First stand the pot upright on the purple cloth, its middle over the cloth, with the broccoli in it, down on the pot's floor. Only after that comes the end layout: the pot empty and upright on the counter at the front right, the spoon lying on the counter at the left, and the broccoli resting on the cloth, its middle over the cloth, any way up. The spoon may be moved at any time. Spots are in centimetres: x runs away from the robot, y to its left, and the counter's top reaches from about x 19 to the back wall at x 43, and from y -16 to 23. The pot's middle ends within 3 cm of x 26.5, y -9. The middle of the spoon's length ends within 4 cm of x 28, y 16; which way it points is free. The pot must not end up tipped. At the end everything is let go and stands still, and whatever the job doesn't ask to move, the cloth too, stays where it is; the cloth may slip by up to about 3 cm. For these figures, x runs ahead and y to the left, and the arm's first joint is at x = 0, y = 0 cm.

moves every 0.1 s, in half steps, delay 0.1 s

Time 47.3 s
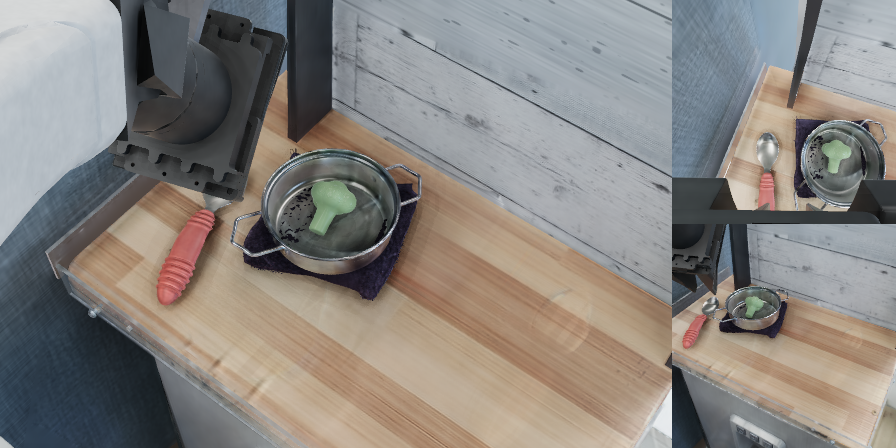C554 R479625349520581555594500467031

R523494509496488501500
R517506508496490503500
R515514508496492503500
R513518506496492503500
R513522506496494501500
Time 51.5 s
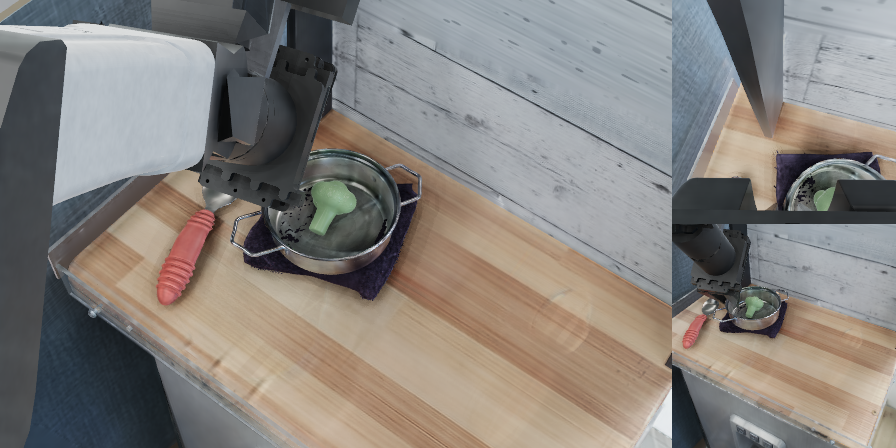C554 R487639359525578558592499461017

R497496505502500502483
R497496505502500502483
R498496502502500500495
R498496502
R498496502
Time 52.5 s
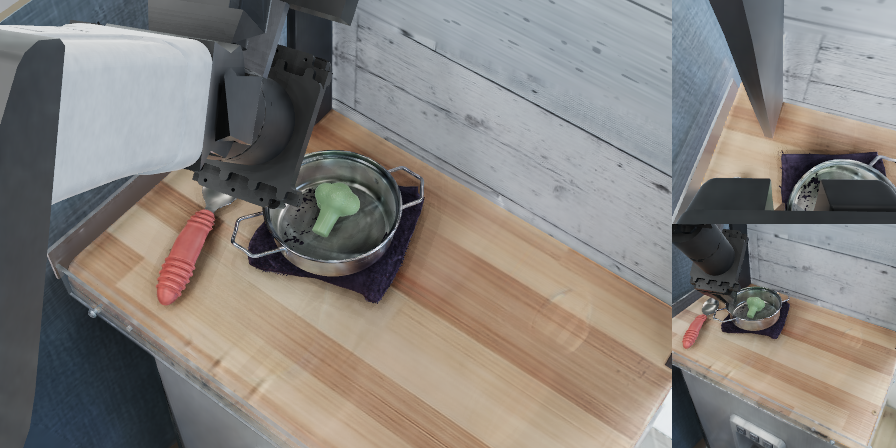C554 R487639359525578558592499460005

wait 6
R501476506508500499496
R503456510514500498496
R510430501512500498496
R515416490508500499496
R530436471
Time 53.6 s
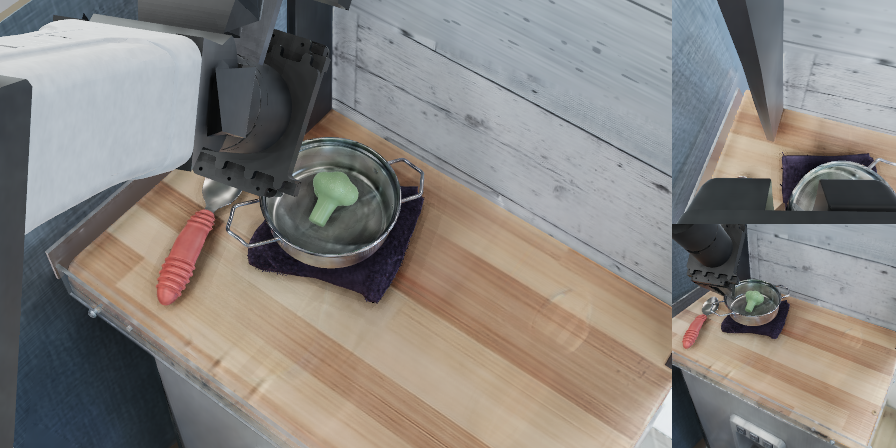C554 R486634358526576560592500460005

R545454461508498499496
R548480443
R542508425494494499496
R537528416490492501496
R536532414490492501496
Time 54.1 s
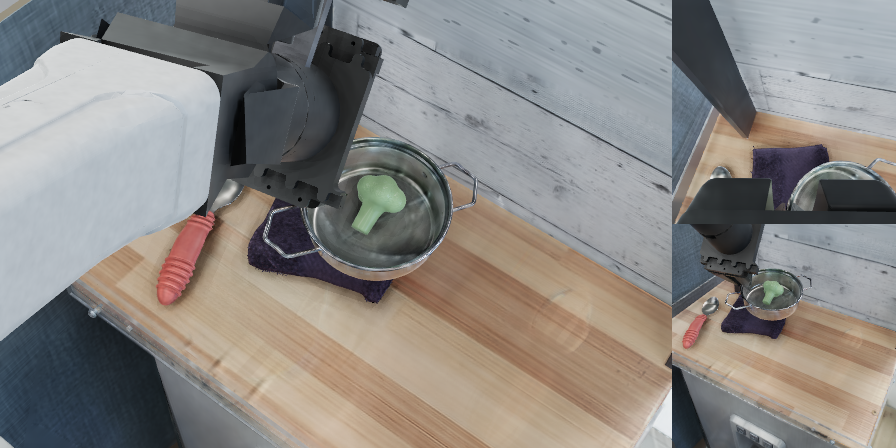C554 R495626349528573562590502457005

R524524438492490501496
R522522440494488501496
R525524434494488501496
R533528419492492501496
R520522441494490501496
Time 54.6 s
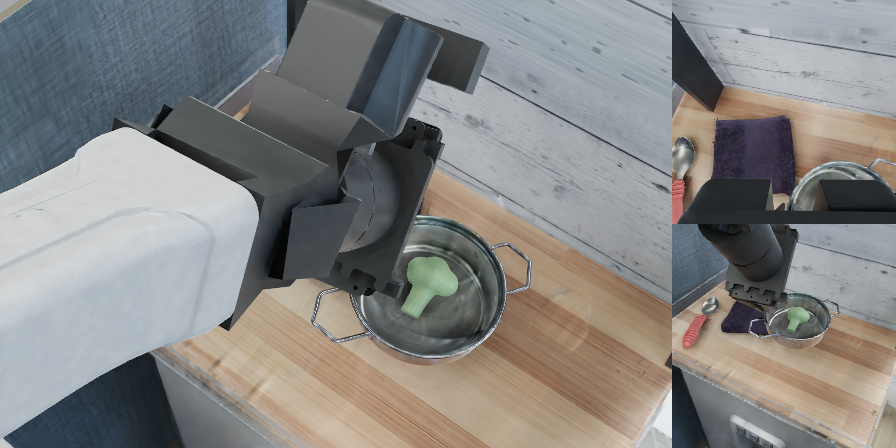C554 R503629336528575560590502456005

R520522443496488501496
R522522438496488501496
R524526428494490501496
R516522443494488501496
R511528460496486501496
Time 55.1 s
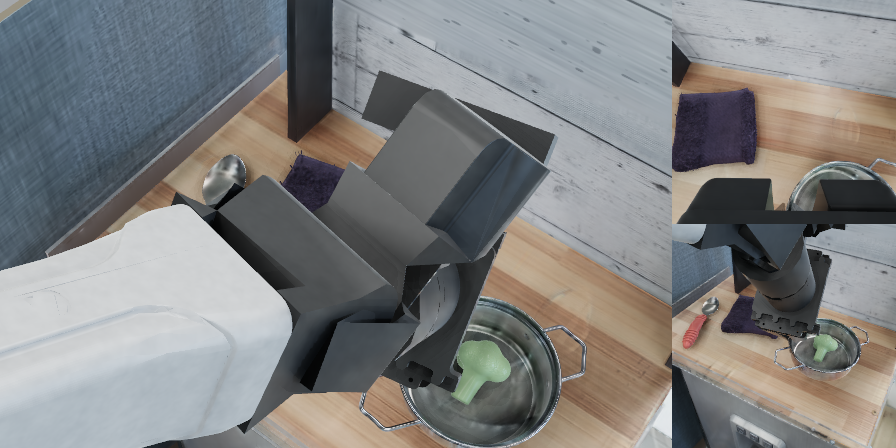C554 R510632322528577558589501455005

R506532471498488500496
R502538473498490502496
R501536476496492503496
R501534480496492503496
R500532488496494503496
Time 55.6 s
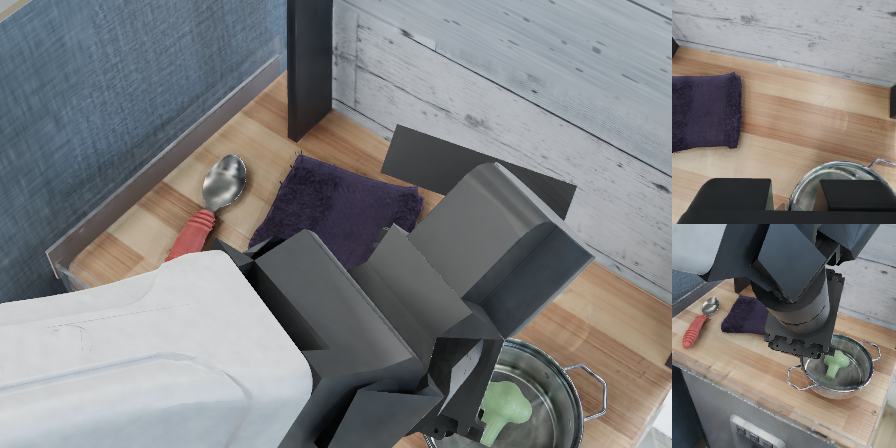C554 R512635318527576559591500458005

R499534492497494505496
R497536492497496505496
R495538493497496505496
R495532491497498505496
R493526491495498507496
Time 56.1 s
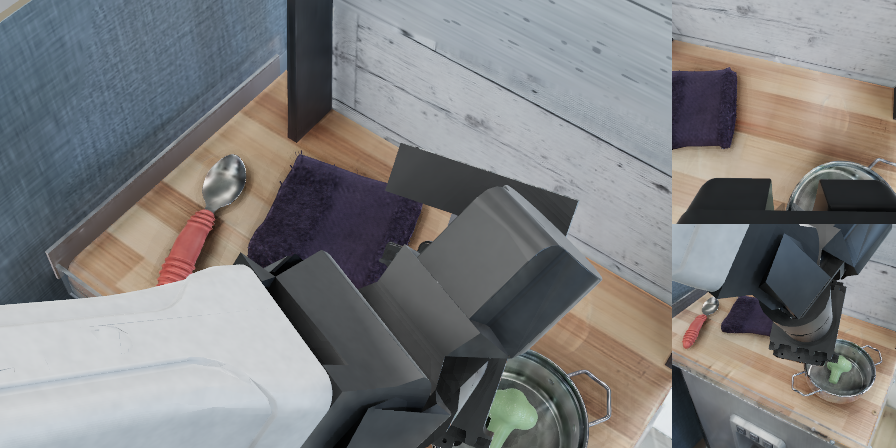C554 R513638319527576560591499459005

R493522491497498507496
R495520491497498505496
R495518491
R495518491497498505523
R495514491497498505523
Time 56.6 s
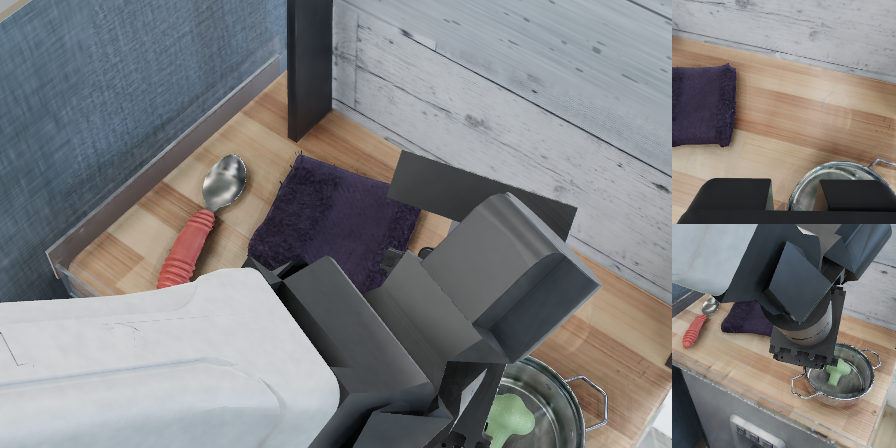C554 R513640318526576559591500459006

R497508494498498502520
R495506497
R495506497
R498504498
hold
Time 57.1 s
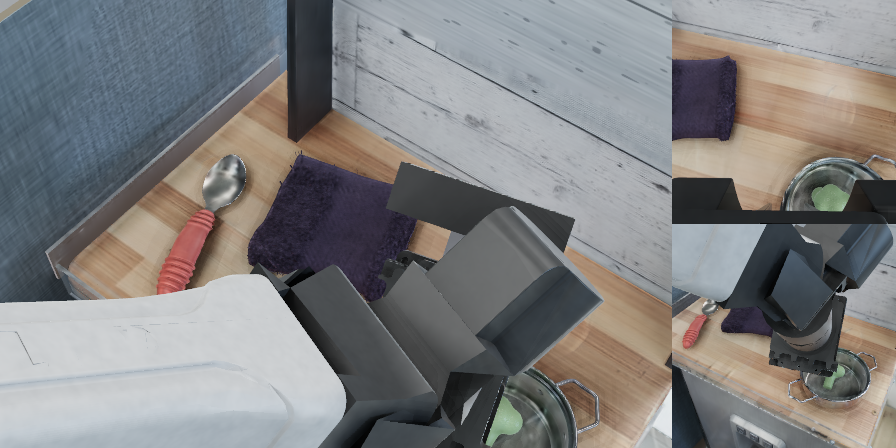C554 R512641318525577559592501460028

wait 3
R505480503505500493500
R511462507510500484500
R513434506510500484500
R513414504507500489500
R525418490499494496507
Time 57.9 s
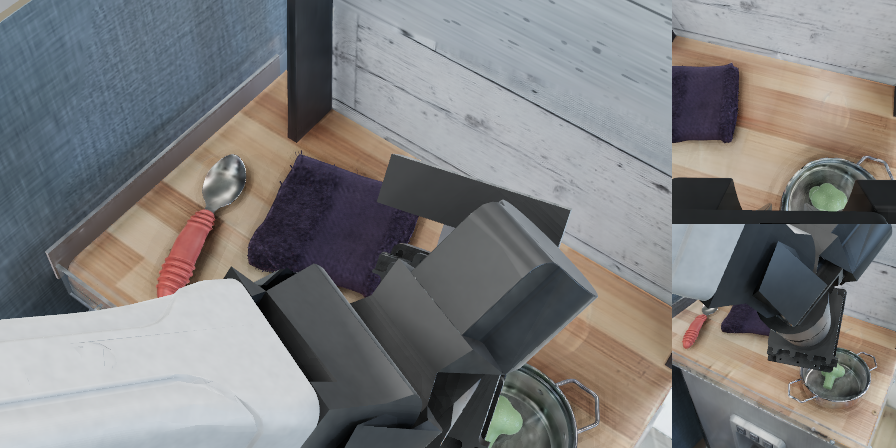C554 R512638317526576560592500460028

R549414487497488494507
R554438480495482495514
R544466482493478497509
R534480483493478497505
R531480488495480495500
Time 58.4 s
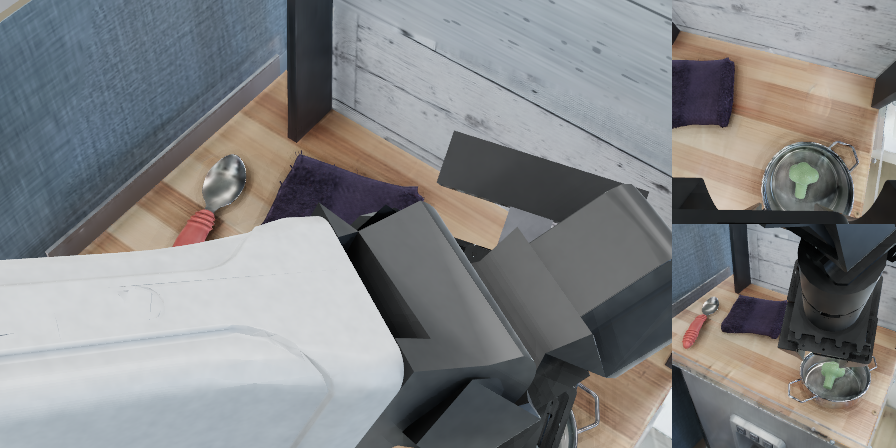C554 R516630311518581555593504464045

R531476494497484492500
R530480500501488490500
R527486502503492490500
R523492503503494492500
R522496501501496492500
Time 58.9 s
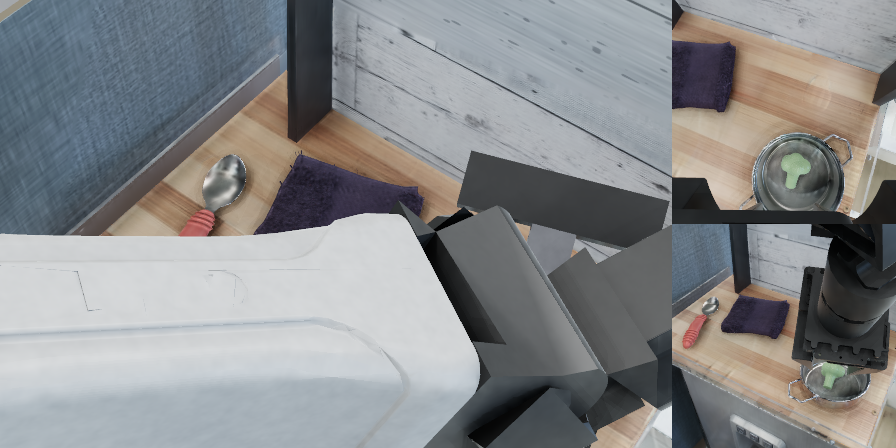C554 R518631308513583554596504471044

R518496501501496494500
R514494502
R513492504
R511492505
R511492505
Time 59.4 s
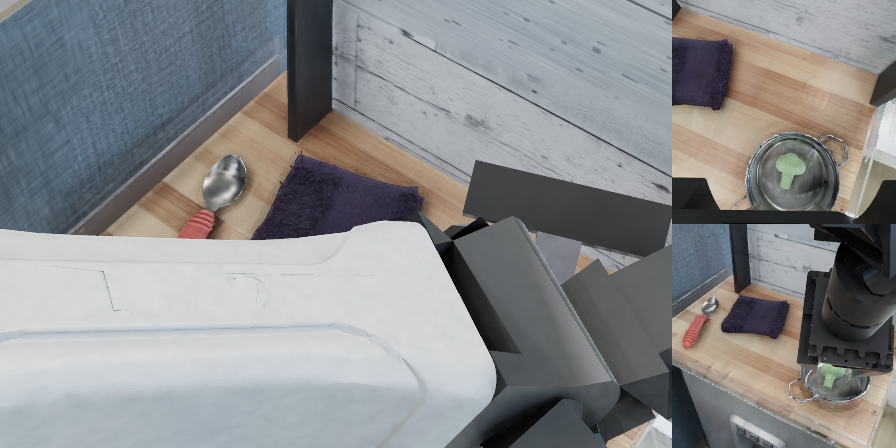C554 R519632308513583555596503473044

R511492505
R508492503
R508492503
R508492503
R508492503
R504494501
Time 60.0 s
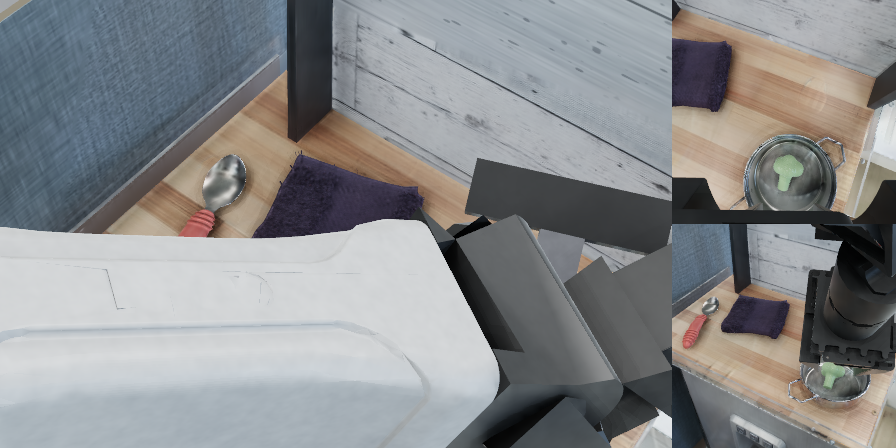C554 R520631308514582555596502473044

R502496502
hold
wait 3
R499514510500514500500
R499528522500528500500
R489546522497528507500
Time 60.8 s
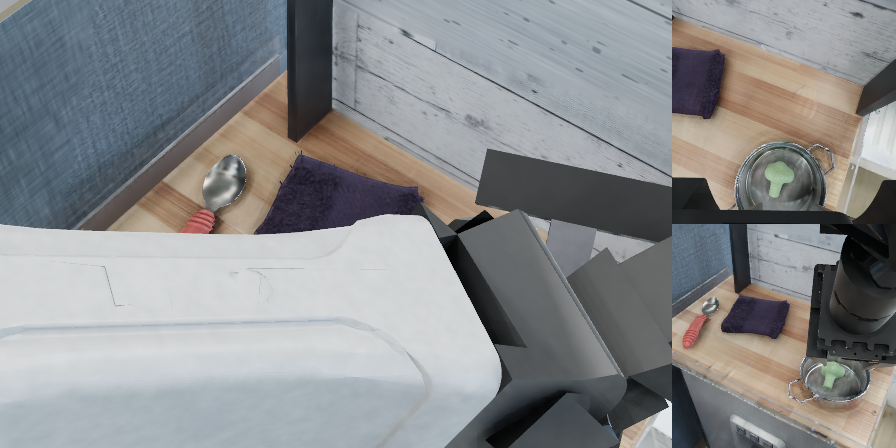C554 R524630310520580557596497471044

R469562510494522517500
R474560504492516515500
R476556501492512513500
R476550499492508513500
R475546497492506511500
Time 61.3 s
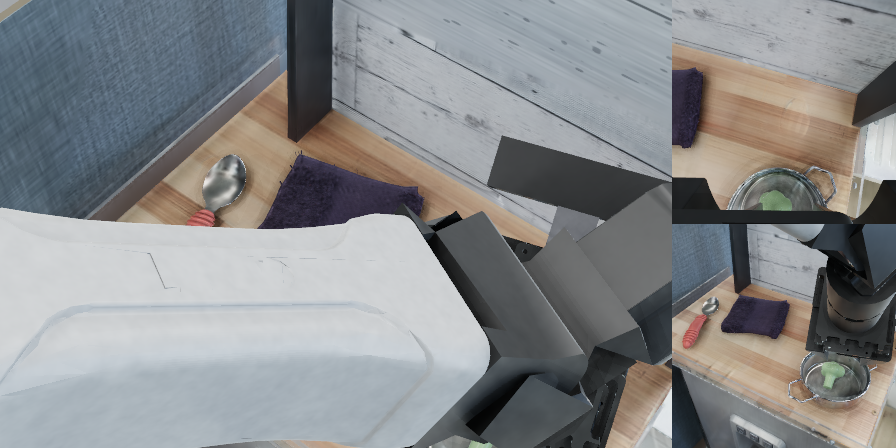C554 R525635315524580555592498462044

R477546495493504509500
R475544495493504509500
R475546495493504511500
R475542495493504511500
R473538492492502511500
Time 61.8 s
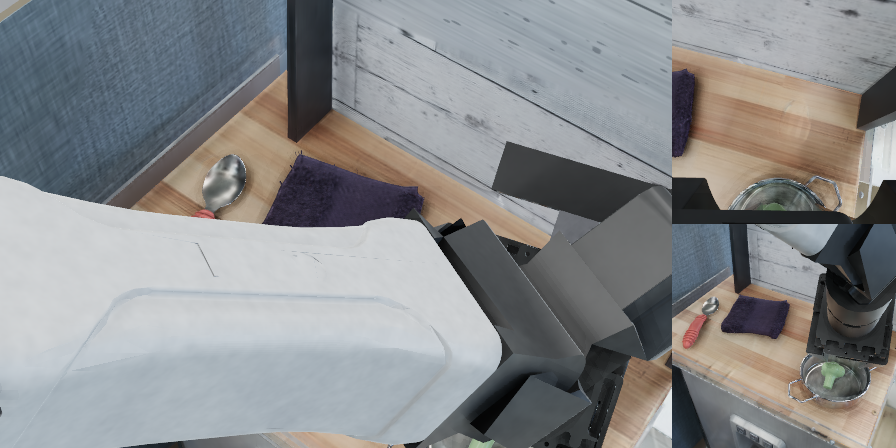C554 R526638317525579555592498461044

R472536488491502509500
R472532488493502509500
R472530488493502509500
R474528488493502509500
R474528488493502509495
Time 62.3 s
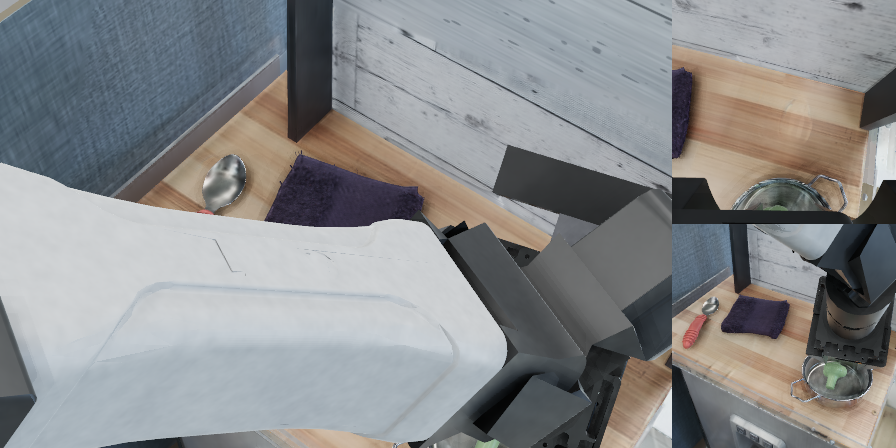C554 R525640317524580555592499461044

R479522491495502507495
R487512494497502505495
R493506497498500502495
R498502500498500500495
R498500500500500500495
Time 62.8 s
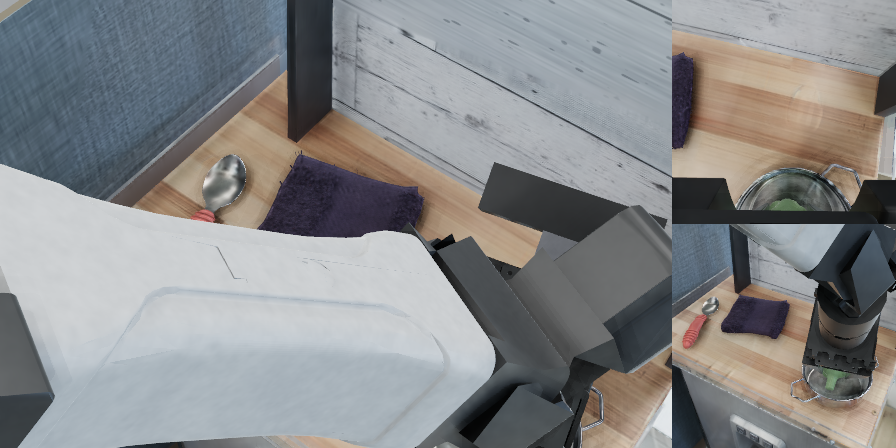C554 R523643316522582553592501460032

R498500500500500500495
R500500500500500500495
R500500500500500500495
R500500500500500500495
R500500500500500500495
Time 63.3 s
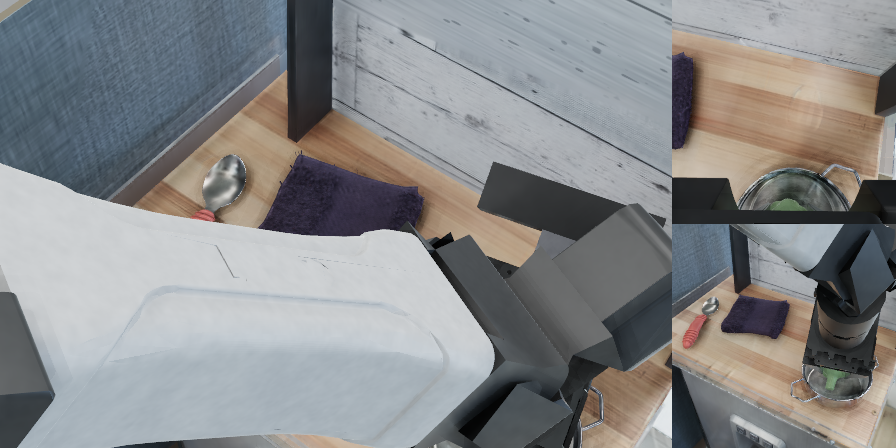C554 R523643316522582552592501460030

R500500500500500500508
R507478503505500491500
R511456507508500485500
R512424510508500485500
R510398515506500487500
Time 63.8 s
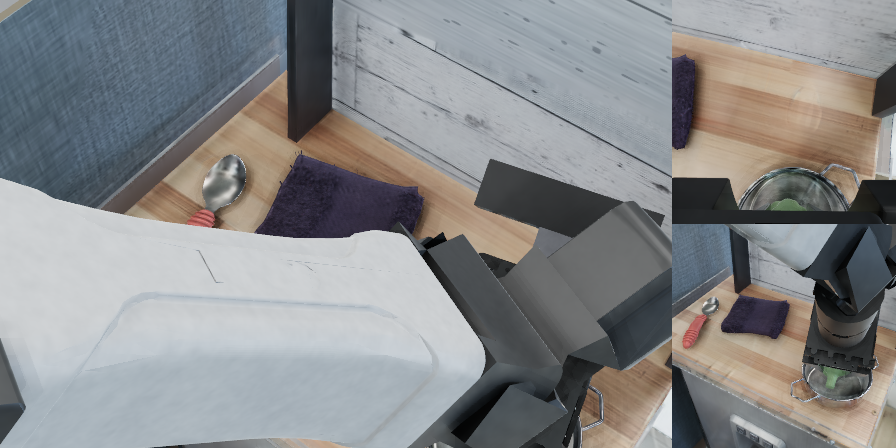C554 R522640315524581553592500460030

R500390542507500489500
R498386571508500485500
R481418581507502489500
R472452577505508495500
R468472571504510497500
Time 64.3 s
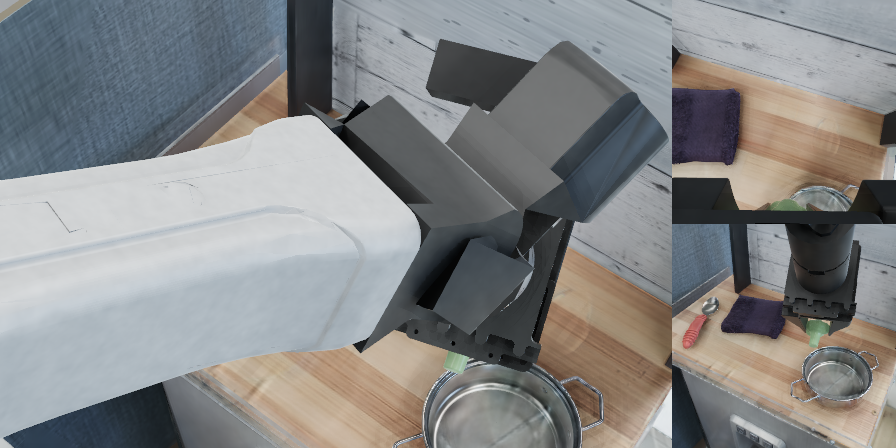C554 R515628327521582553594499465030

R484474557504512497500
R486478561504512497500
R483482567504512497500
R473482579506510497500
R483478565506510497500
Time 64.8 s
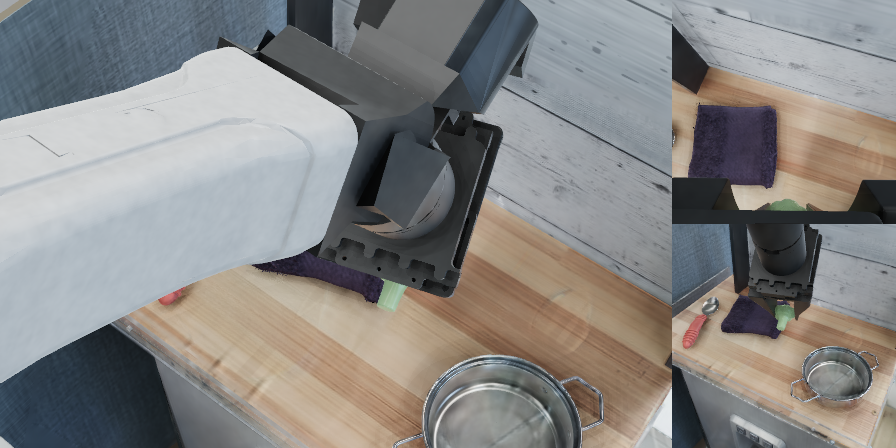C554 R506630337520583551593499464030

R483482567506510497500
R482484573506510497500
R475488578506508499500
R486484561508508499500
R501494546510508499500
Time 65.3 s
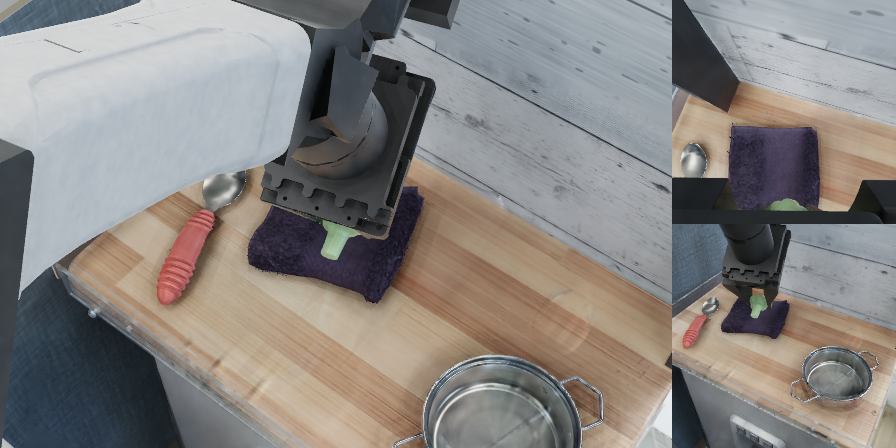C554 R498632348519585549593500463030

R507502537510508497500
R504510532508504497500
R499516522
R498518512
R499516504
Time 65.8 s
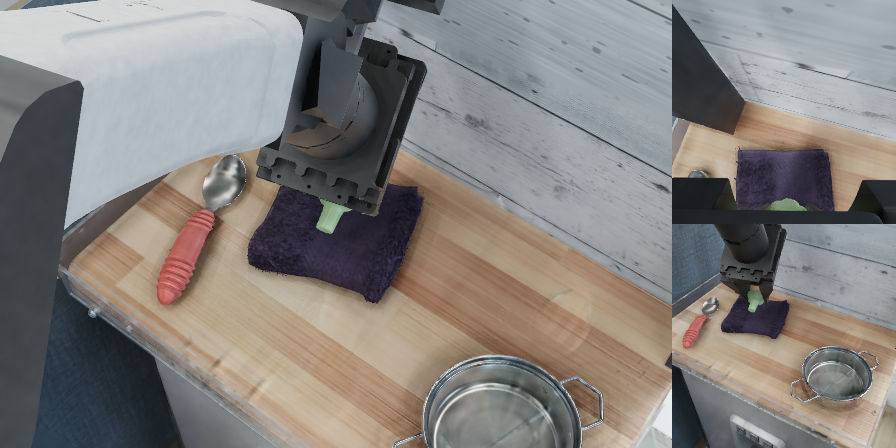C554 R498635354522582552592500461030

R500514502
R503512506
R503516508
R503518506
R501518506
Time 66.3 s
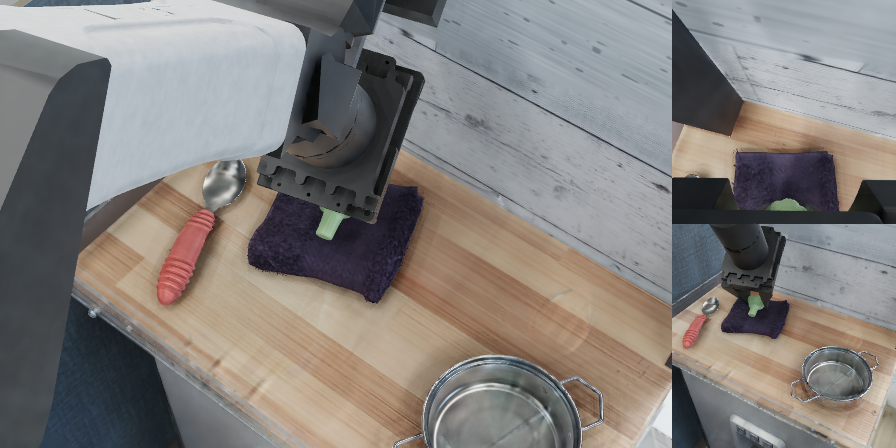C554 R498638355522582552592500461030

R501512504
R500506502
hold
hold
R503500504500502500522
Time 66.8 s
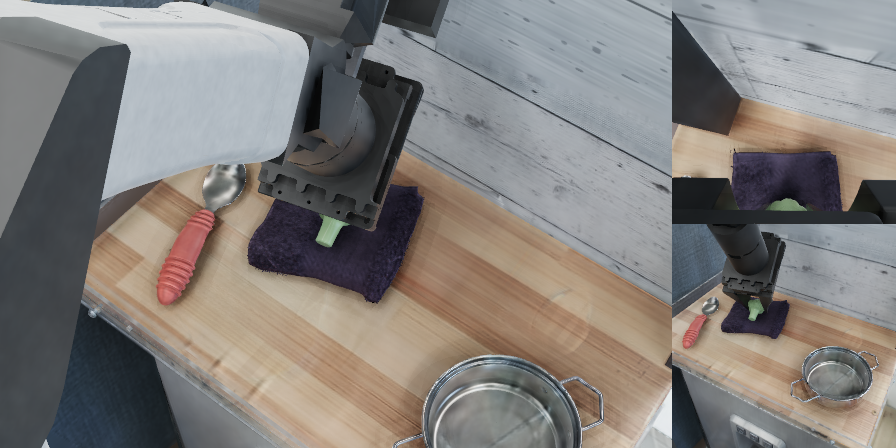C554 R498640355522583552592500461030

R503500504500502500522
R503498504500500500513
R501496504
R501496506
R501496506
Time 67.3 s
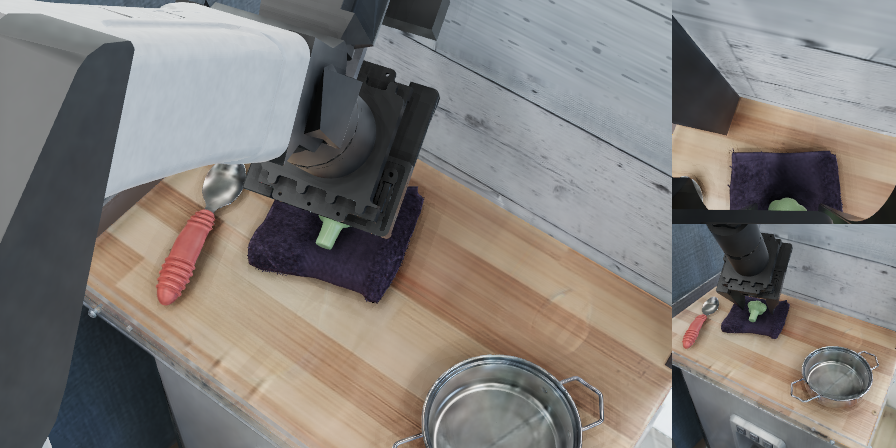C554 R498640354522583551592500460053

R501496506
R501494506
R503494506
R503494506
R503494506
R503494506
R503494506
R503496504
R500498500
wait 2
R501478504508500497500
R503458508513500494500
R498428500513500494500
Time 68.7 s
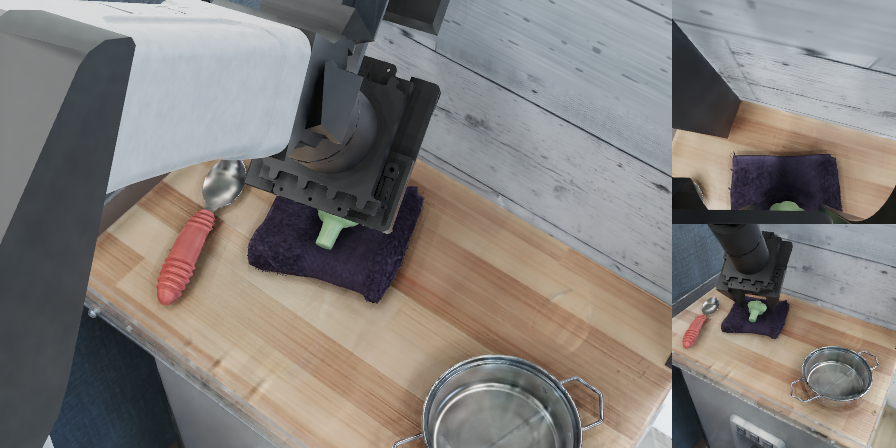C554 R498639355522582552592500460053

R493402493513500494500
R474394471512500496500
R457398452512500496500
R456422448510502497500
R466442458510504497500
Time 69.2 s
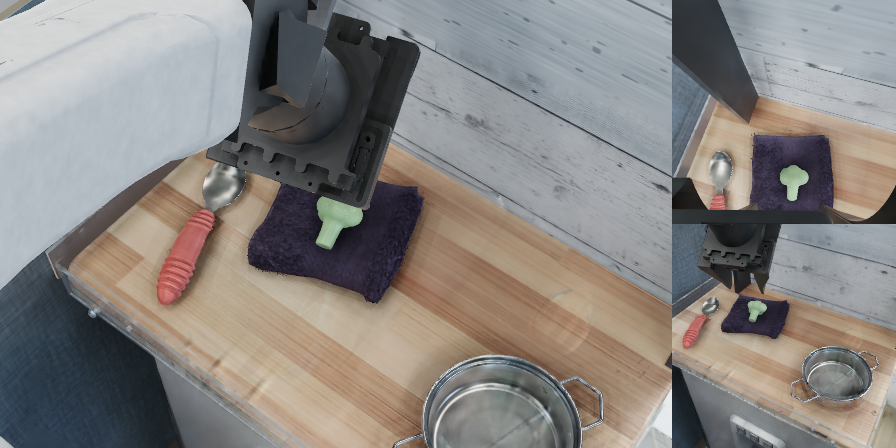C554 R492621348522580556593501463053

R484474472504506497500
R493492481
R498500488
R498500488
R498500488
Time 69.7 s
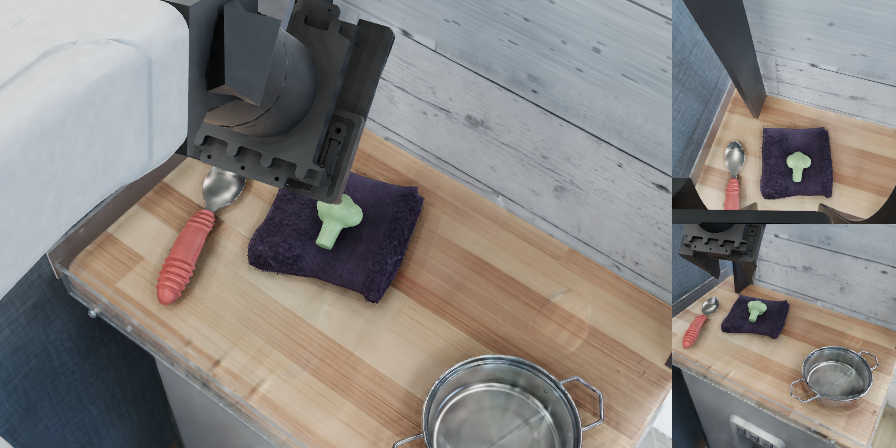C554 R490618346523579557592500462053

R498500488
R497502490
R497506492
R497510492
R499510492
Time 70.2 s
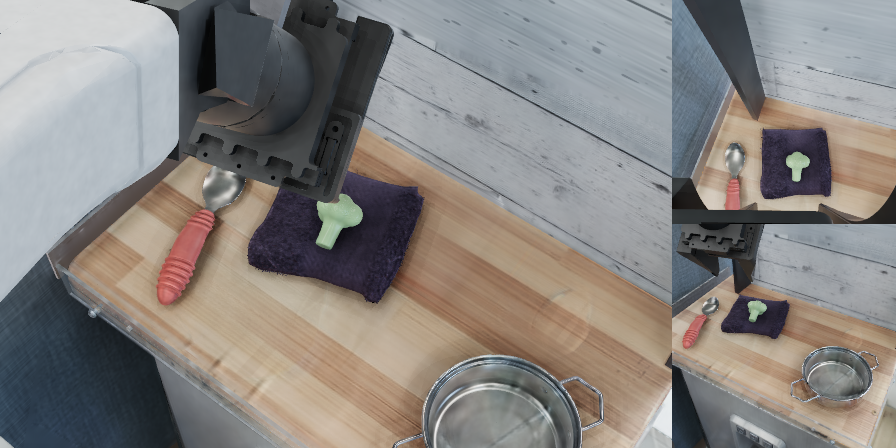C554 R490617345525578557592500460053

R499506494
hold
hold
hold
hold
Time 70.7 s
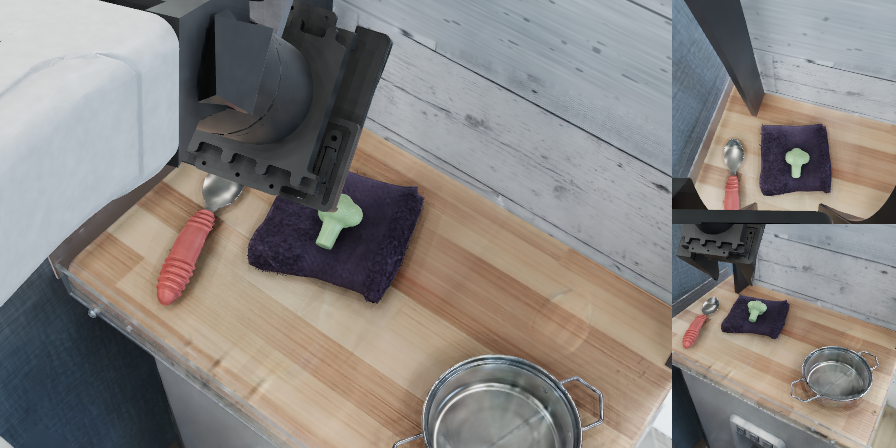C554 R490618345524579557592500460053

hold
hold
hold
hold
hold
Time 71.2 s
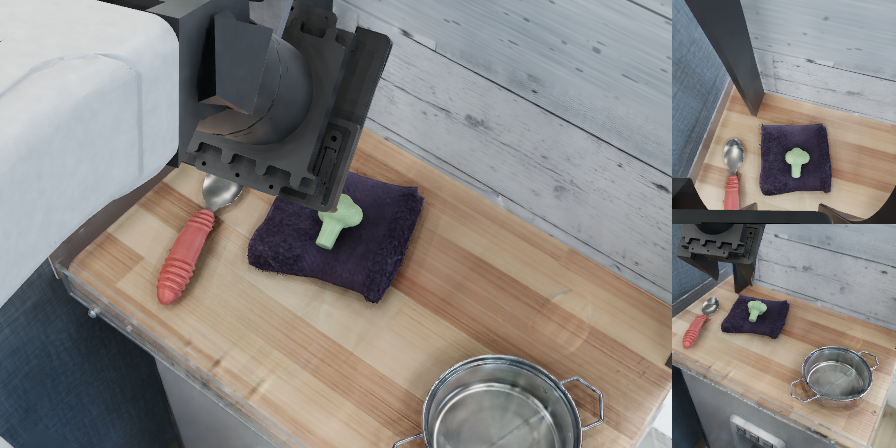C554 R490618345524579556592500460053

hold
hold
hold
hold
hold
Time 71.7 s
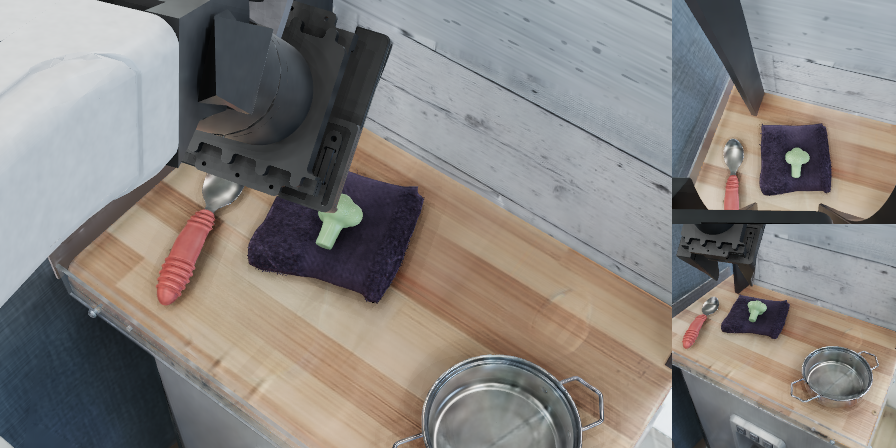C554 R490618345524579556592500460053

done
